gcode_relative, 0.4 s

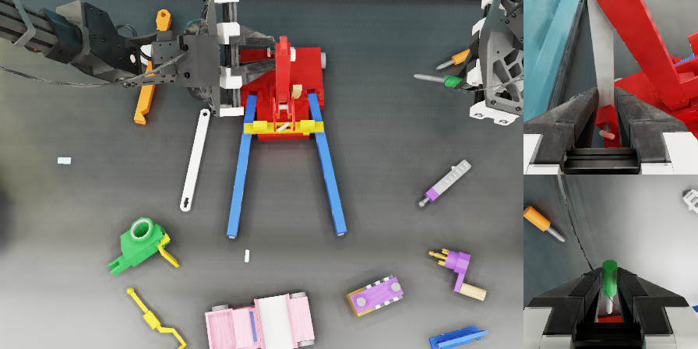R 177 -249 84, 2 19 -98, -99 16 1, 10. L 220 -16 67, 19 -96 -23, -87 -5 -50, 12. Camera -149 -10 780, 27 2 -96, 3 -100 -1

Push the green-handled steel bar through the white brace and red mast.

T1 G91 G1 X4.8 Y39.5 Z21.5 A0.9 B-0.2 C3.7 S0.0
T2 G91 G1 X0.0 Y0.0 Z0.0 A0.0 B0.0 C0.0 S0.0
